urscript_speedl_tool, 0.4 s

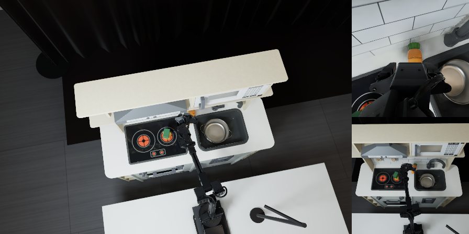R 53 1176 348, 16 83 53, 98 -8 -17, 52. Camera 1308, 0 96 29, 100 0 0

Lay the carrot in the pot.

speedl(in_tool([0.007, 0.021, 0.065, -0.12, -0.25, -0.06]), a=5)
rq_move(1)
